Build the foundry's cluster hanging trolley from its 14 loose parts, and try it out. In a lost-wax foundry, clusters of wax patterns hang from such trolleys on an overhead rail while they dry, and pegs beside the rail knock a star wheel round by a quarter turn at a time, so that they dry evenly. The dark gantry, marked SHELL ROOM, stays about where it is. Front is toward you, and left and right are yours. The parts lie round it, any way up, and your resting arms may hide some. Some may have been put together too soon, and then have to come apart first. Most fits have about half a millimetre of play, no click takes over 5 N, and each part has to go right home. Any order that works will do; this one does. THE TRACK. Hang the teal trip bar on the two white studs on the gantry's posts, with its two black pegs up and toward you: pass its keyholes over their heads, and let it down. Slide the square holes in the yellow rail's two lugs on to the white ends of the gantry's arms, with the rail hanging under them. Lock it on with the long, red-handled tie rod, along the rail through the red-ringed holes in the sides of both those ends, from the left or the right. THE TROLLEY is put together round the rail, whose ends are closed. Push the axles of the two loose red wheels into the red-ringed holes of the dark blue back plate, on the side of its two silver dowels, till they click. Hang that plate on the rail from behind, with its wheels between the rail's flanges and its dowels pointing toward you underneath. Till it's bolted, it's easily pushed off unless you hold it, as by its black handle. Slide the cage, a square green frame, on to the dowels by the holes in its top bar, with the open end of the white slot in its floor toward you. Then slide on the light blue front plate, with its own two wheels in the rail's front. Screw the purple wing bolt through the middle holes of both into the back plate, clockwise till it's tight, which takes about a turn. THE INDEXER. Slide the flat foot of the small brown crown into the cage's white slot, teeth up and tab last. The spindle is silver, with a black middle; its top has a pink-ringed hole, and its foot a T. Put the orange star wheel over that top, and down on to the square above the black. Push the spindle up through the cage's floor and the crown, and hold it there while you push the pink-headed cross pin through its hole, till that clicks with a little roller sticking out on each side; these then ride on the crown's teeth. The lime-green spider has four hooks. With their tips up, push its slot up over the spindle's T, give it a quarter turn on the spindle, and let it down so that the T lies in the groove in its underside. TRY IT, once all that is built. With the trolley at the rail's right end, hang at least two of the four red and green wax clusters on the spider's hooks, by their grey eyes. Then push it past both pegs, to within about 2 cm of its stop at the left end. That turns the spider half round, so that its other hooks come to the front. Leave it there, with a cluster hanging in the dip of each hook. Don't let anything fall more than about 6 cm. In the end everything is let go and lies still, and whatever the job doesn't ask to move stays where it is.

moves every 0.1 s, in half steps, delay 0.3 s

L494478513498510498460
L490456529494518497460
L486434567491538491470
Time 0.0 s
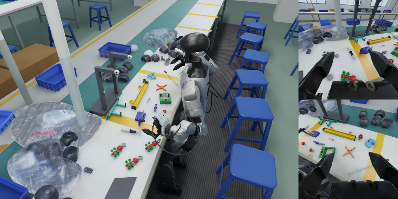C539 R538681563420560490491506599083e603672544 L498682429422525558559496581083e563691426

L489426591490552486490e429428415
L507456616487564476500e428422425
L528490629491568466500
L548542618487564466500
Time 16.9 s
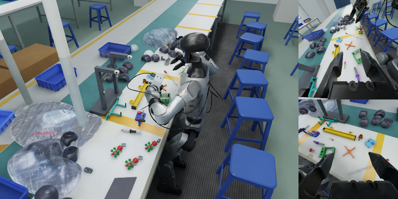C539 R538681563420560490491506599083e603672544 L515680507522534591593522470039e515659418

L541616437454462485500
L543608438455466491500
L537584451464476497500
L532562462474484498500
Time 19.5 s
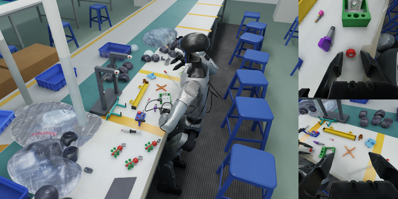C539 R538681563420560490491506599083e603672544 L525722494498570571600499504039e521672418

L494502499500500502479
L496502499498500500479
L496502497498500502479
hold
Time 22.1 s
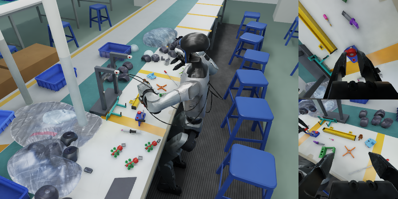C539 R538681563420560490491506599083e603672544 L494706486504596529553522418022e506650429

L460498486481550532490
L464504481477554533490
L464504481475556535490
L469516479475554535490
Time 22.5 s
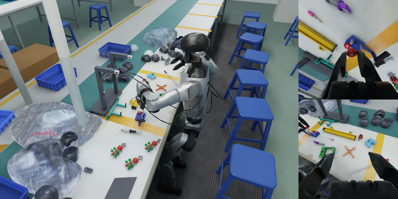C539 R538681563420560490491506599083e603672544 L488707483495598517525518405022e504650431

L475528480477552533490
L481538489487536522490
L488542496494520513490
L492526503499508506490
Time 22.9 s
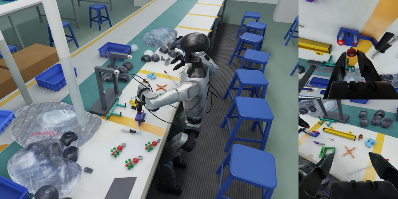C539 R538681563420560490491506599083e603672544 L484710478480598506492505400022e504650433

L489506505
L489494506
L491492507e500508500
L491494507e500508500
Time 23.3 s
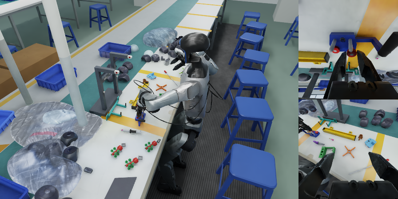C539 R538681563420560490491506599083e603672544 L483717477475597504480499402022e503653433

L489490508
L489490506
L495494503
L498496502
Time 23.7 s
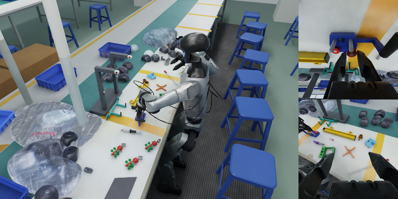C539 R538681563420560490491506599083e603672544 L483717477475597505480500402022e504654433

hold
hold
hold
hold
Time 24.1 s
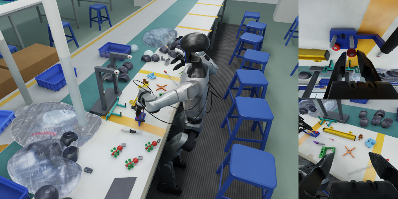C539 R538681563420560490491506599083e603672544 L482716478474596506480500402022e503653433

L505502497
L508504497496500497490
L508504497
L506502499
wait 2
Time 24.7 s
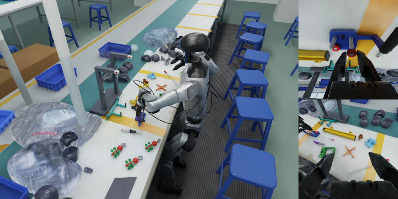C539 R538681563420560490491506599083e603672544 L482716477474596504479499402022e504654433

hold
hold
hold
L504502501502502498490
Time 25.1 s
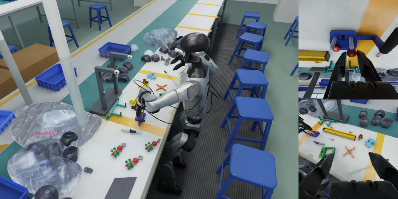C539 R538681563420560490491506599083e603672544 L483716477474596504479499402022e503654433

L504504501
L502504500
hold
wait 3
L500504500
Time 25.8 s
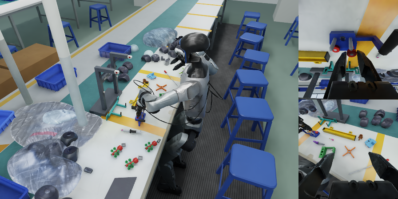C539 R538681563420560490491506599083e603672544 L483716477475597505479499402022e504654433

L500508502
L500508502
L498508502
L496508499
L496508499
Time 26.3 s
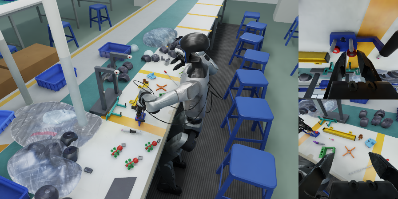C539 R538681563420560490491506599083e603672544 L483717477475597505478499402022e504654433

L498506500
L500506500
L500506500
L500506500
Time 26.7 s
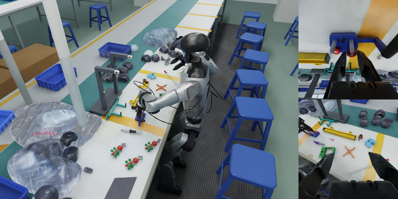C539 R538681563420560490491506599083e603672544 L483718477475597505478499402022e503655434

L500506500
L500506500
L500506500
L500506500
L500500500
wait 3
L498500498
L497500495
L494500497
L494500501
L495500503
L501500506
L503500505
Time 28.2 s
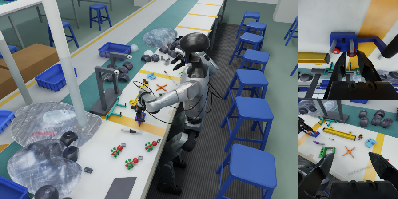C539 R538681563420560490491506599083e603672544 L483718478475597506477500403022e503654434

L508500503
L508500499
L509500495
L505500493
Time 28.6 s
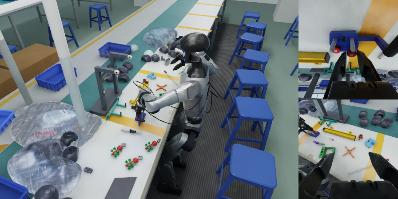C539 R538681563420560490491506599083e603672544 L482718478474596505478499402022e503655434

L501500492
L497500493
L495500495
L496502499
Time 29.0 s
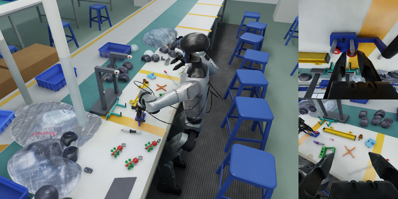C539 R538681563420560490491506599083e603672544 L483718477474597505479500402022e504655434

L499500504
hold
hold
hold
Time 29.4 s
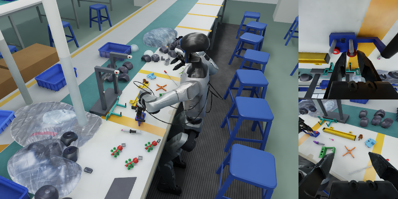C539 R538681563420560490491506599083e603672544 L483718477475597505478500403022e504654433

hold
hold
hold
hold
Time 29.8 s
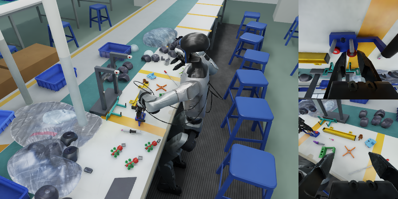C539 R538681563420560490491506599083e603672544 L483718478475597505478499402022e503654434

L500494500
L500486500
L500486500
L500488500
L500492500
L498492500
L498492502
L498492502
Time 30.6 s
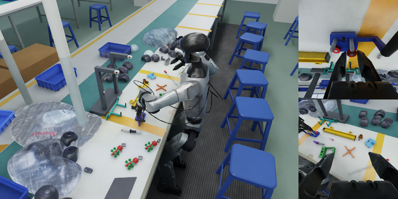C539 R538681563420560490491506599083e603672544 L483717478475597505478499402022e503654434

L498494502
hold
hold
hold
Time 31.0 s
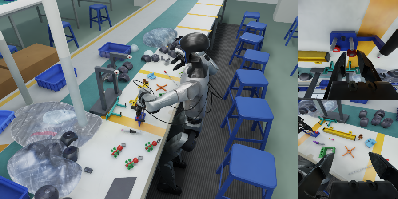C539 R538681563420560490491506599083e603672544 L483716478475597505478500402022e504654433

hold
L498500498500500502490
L497502495
L497502495
L498502498
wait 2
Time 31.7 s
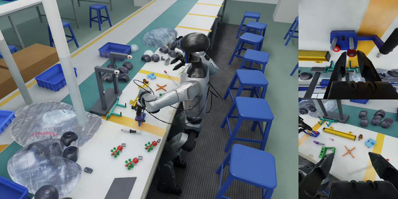C539 R538681563420560490491506599083e603672544 L483716477475597505478500402022e504653433

hold
hold
hold
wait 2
L502502500502502498490
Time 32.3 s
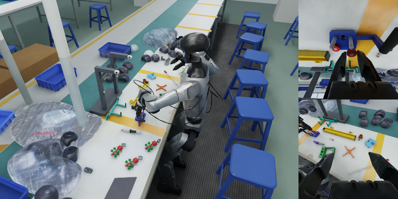C539 R538681563420560490491506599083e603672544 L483716477474596505478499402022e504653433

hold
hold
hold
hold
L500504502
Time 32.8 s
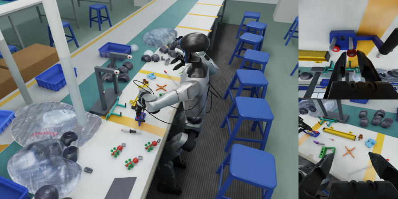C539 R538681563420560490491506599083e603672544 L483716477474596506478500403022e504654433

L502508502
L502510502500502502490
L500510502
L500510502
L502508502
L500506500
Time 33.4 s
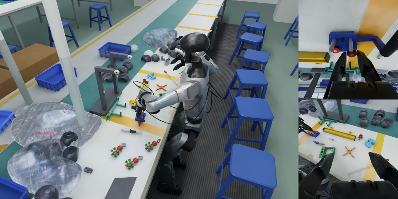C539 R538681563420560490491506599083e603672544 L483717477474596506477500403022e504654433

L502506500
L502506500
L502506500
L502506500
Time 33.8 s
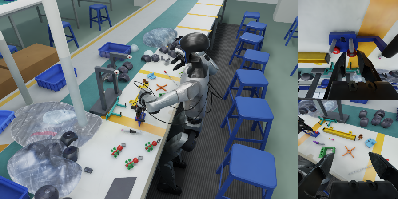C539 R538681563420560490491506599083e603672544 L483718478474596506476500403022e504654433

L502506500
L502506500
L504506501
L504506501
L504506501
L501506496
L499506494
L498506498
L498506500
L500506502
L501506504
L505506505
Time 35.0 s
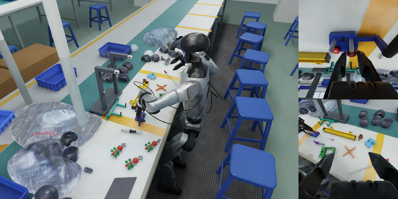C539 R538681563420560490491506599083e603672544 L483718478474596507476500403022e504654433

L508506503
L510506499
L511506495
L509506491
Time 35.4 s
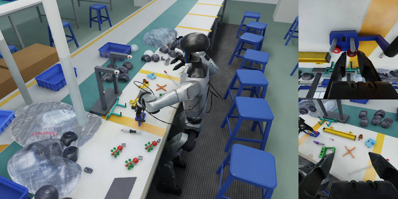C539 R538681563420560490491506599083e603672544 L482718478473596507476500403022e503655434

L508506489
L503506490
L501506492
L503506496
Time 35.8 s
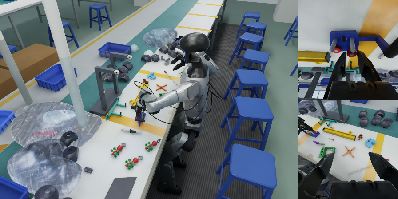C539 R538681563420560490491506599083e603672544 L482718478472596507478501403022e504655433

L504506501
L504506501
L506506499
L504506499
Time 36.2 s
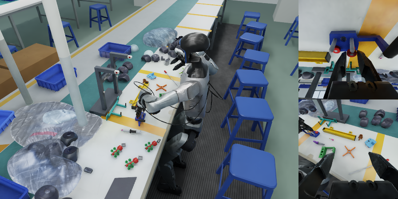C539 R538681563420560490491506599083e603672544 L482718478473596508476501403022e504655433

L504506499
L504506499
L505506497
L504506499
L504506499
L505500497
L505496497
L504490499
L504486501498502498490
L504488503
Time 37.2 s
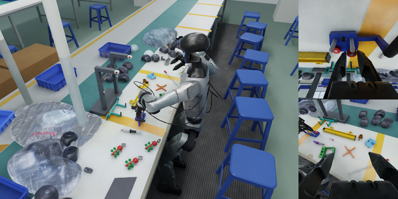C539 R538681563420560490491506599083e603672544 L482718478473596507476500403022e504654433

L502492502
L502496502
L500496502
L499494504
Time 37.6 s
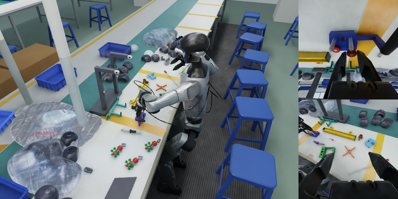C539 R538681563420560490491506599083e603672544 L483717477473596506475499403022e504654433

L500496502
L500496502
hold
hold
hold
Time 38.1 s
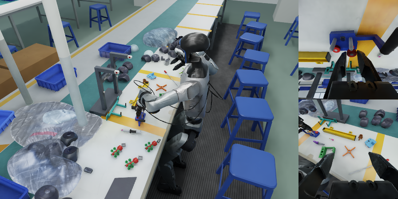C539 R538681563420560490491506599083e603672544 L483716477474596506475499403022e504654433

hold
hold
hold
L500500498502502500490
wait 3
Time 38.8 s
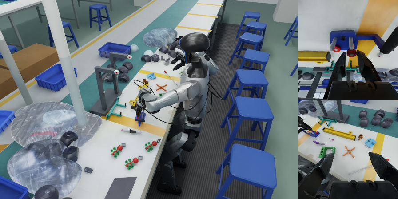C539 R538681563420560490491506599083e603672544 L483716477474596506475500403022e504653433

hold
hold
hold
hold
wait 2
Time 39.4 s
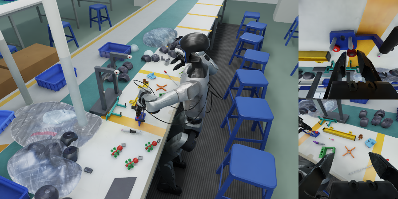C539 R538681563420560490491506599083e603672544 L483716477474596507475500403022e504653433

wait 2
L500506500502500498490
L500510500
L498510498
L496508497
L498510498
L500510498
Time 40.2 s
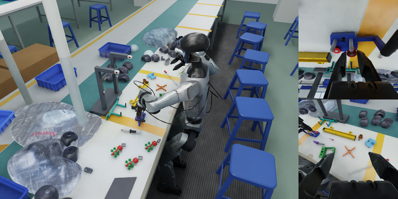C539 R538681563420560490491506599083e603672544 L483717477475596508474502403022e504654432

L500508498
L500506498
L500506498
L502506498
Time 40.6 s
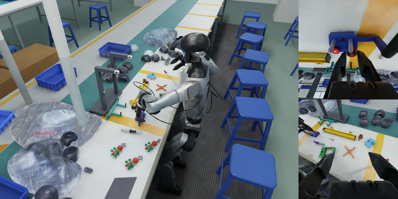C539 R538681563420560490491506599083e603672544 L483718477474596509474502403022e504654432

L502506498
L502506498
L502506498
L504506499
L503506496
L499506494
L497506495
L498506500
L500506502
L503506505
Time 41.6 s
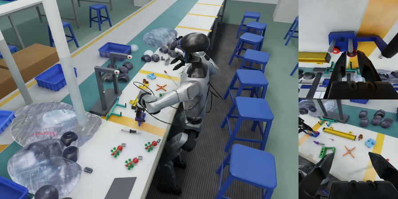C539 R538681563420560490491506599083e603672544 L482718477474596509474502403022e504654432

L506506503
L510506501
L511506495
L511506494
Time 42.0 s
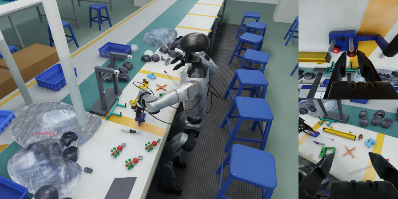C539 R538681563420560490491506599083e603672544 L482718478474596509474502404022e504654433

L510506489
L508506489
L502506488
L499506490
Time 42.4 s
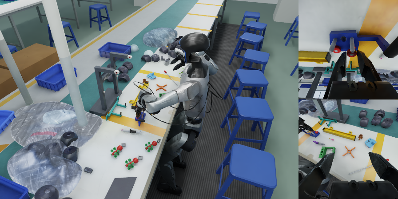C539 R538681563420560490491506599083e603672544 L483718478473596509475502403022e504654433

L501506494
L502506498
L502506498
L505506497
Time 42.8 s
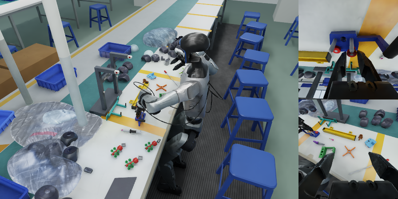C539 R538681563420560490491506599083e603672544 L483718478474596510474503403022e504654432

L505506495
L505506495
L503506494
L503506494
